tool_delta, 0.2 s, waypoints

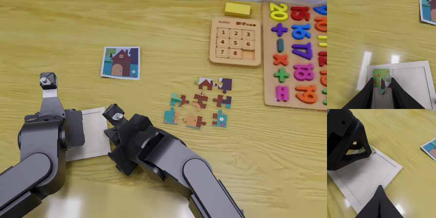R -110 744 357, -68 51 53, 60 -1 80, 0. L -204 739 379, -6 81 59, 99 0 10, 28. Camera 760, 0 87 49, 100 0 0

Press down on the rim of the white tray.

R490499501500497501500 L494500503500498500496
